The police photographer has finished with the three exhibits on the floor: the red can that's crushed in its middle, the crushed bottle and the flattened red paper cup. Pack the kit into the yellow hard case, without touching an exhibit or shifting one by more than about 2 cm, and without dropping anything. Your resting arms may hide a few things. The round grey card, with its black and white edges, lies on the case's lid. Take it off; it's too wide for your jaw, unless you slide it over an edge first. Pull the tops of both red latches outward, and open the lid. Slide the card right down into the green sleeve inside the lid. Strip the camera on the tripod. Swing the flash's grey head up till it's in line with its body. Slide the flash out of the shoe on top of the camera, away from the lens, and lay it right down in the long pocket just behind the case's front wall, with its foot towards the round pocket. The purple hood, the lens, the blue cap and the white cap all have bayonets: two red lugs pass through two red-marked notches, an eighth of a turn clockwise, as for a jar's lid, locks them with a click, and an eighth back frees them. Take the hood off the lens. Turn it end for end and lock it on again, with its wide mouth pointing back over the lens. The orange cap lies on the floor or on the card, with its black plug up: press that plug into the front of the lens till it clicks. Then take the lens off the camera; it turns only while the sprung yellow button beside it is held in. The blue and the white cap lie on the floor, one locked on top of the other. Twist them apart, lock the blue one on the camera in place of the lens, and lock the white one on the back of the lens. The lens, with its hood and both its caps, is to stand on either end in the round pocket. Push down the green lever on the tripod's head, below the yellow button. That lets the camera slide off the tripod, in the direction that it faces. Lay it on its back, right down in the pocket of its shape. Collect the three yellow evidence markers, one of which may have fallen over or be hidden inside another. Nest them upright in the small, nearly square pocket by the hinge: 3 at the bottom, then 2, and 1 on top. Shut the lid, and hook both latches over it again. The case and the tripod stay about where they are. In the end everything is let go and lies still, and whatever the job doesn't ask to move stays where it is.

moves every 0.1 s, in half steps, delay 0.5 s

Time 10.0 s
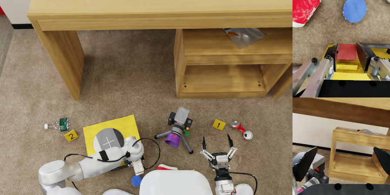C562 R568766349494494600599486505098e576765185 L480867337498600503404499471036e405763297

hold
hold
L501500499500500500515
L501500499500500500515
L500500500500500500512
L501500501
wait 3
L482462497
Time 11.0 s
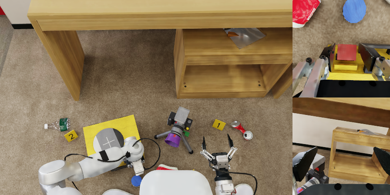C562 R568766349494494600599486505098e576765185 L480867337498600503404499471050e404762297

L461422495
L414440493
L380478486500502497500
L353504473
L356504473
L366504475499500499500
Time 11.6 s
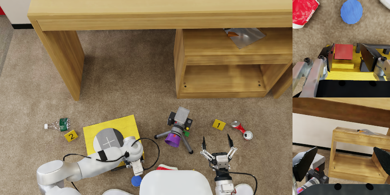C562 R568766349494494600599486505098e576765185 L476861336497600502404498471050e400759294

L374506475
L420528485
L461548492
L496536493496500498490
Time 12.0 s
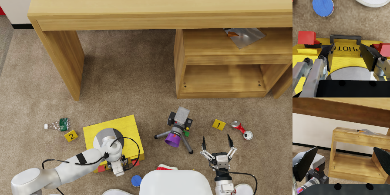C562 R568766349494494600599486505098e576765185 L450858333499600503404500472050e386746283

L498514494497500500490e504514496
L500502500500500500493e502510493
hold
hold
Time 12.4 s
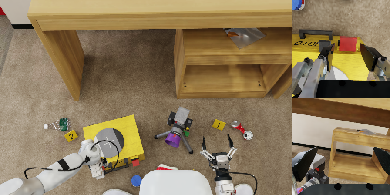C562 R568766349494494600599486505098e576765185 L433863331499600503404500472050e380739274

hold
hold
hold
hold
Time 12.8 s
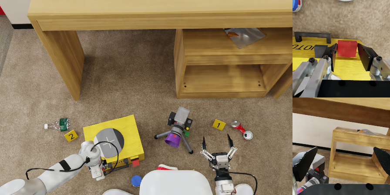C562 R568766349494494600599486505098e576765185 L433864330499600502404500471041e381741274

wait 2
L500500500500500500489
L500502500500500500489
L500502500500500500492
L500502500500500500495
L500500500500500500495
L500500500500500500495
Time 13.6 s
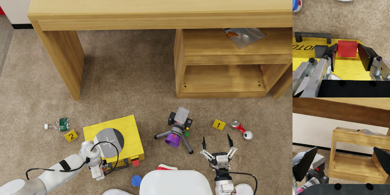C562 R568766349494494600599486505098e576765185 L433864330499600502404500472037e381741274

L504502489500500500505
L506502479
L509502471
L511504467
L509508468
L509510468
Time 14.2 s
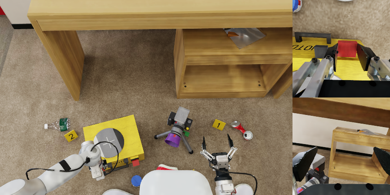C562 R568766349494494600599486505098e576765185 L433865330499600502404500472036e381741274

L509510468
L508510469
L509510471
L509508474
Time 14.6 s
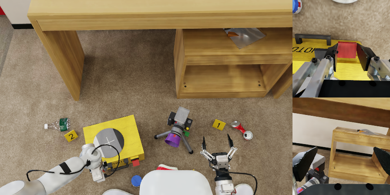C562 R568766349494494600599486505098e576765185 L434865327499600503404500471036e380741273

L506508479
L506512479
L504514480
L500500500500500500500
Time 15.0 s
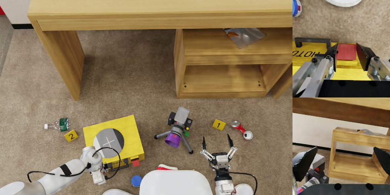C562 R568766349494494600599486505098e576765185 L434866325499600504404500471036e380741272

L500500500
hold
hold
hold
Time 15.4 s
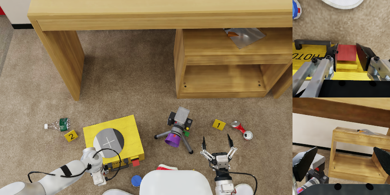C562 R568766349494494600599486505098e576765185 L435867324499600503404500472036e380741272

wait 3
L500500500500500500515
L500500500499500499515
L500500500500500500512
hold
hold
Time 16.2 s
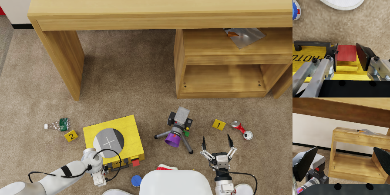C562 R568766349494494600599486505098e576765185 L435868324499600503404500472036e380741272

hold
hold
L505452512504502502495
L510404523510502502495
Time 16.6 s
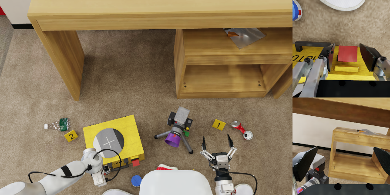C562 R568766349494494600599486505098e576765185 L435868324499600503404500472050e380741272

L534404574523512501500
L550432605531522505500
L558458623521534506500
L553470627509540508500
L541482643501544510500e553552590
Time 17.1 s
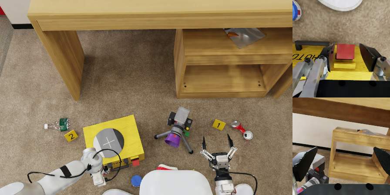C562 R568766349494494600599486505098e576765185 L435857327497600508404499473046e380740273

L535490640492548509500e563530607
L529496642485550508500
L521500639478552509500
L500506633467562511500e742224764
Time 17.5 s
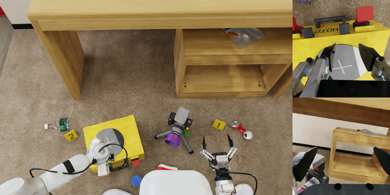C562 R568766349494494600599486505098e576765185 L445849347496598520400497495046e383741281

L473500654458572516500e847258751
L428478651470556521500e802304684
L391446658487540525500e740344621
L388418657501524526500e667384568
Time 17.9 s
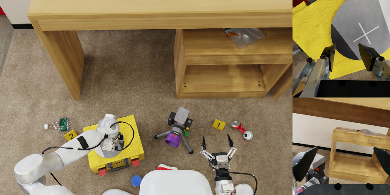C562 R568766349494494600599486505098e576765185 L460850369504599511404500529046e401735309

L419426620509512519500e593432530
L464468550505504509500
L493508493
L500504497
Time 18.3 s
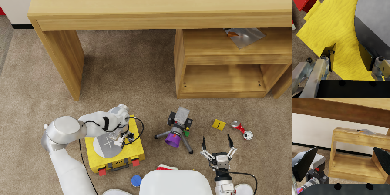C562 R568766349494494600599486505098e576765185 L464858373505599491414509550046e423717330

hold
hold
hold
L503506500
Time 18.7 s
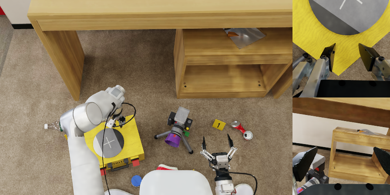C562 R568766349494494600599486505098e576765185 L454849388497600495416500555046e439706337

L500512500
L499516499
L500516500e527502506
L500514500e531500508
L494512502
L493512504
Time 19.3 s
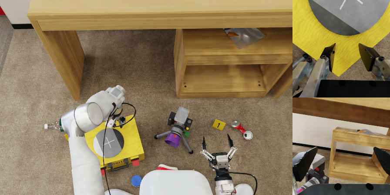C562 R568766349494494600599486505098e576765185 L454850388497600495416500555046e440707337

L499516501
L501516499
L500514500501498499500e515506502
L500514500e517506504
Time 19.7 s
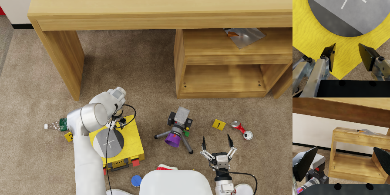C562 R568766349494494600599486505098e576765185 L454853388497600494417500555046e443709338

L494512500
L497514500
L500516500
L500514500
